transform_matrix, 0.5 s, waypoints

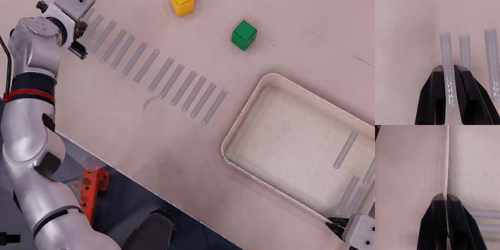R 245 -128 43, 5 76 -65, 99 4 13, 4. L 347 420 21, 59 6 -81, -11 -98 -15, 11. Camera 70 41 922, 22 13 -97, 49 -87 0
right matrix: -0.120 0.991 0.054 0.245 0.648 0.037 0.760 -0.128 0.752 0.127 -0.647 0.043; gripper: 0.004
left matrix: 0.802 -0.109 0.587 0.347 -0.179 -0.982 0.061 0.420 0.569 -0.154 -0.808 0.021; gripper: 0.011

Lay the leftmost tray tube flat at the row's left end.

right matrix: -0.121 0.991 0.052 0.246 0.645 0.039 0.763 -0.128 0.754 0.126 -0.644 0.043; gripper: 0.000
left matrix: 0.811 -0.084 0.579 0.340 -0.167 -0.982 0.091 0.432 0.561 -0.171 -0.810 0.010; gripper: 0.000
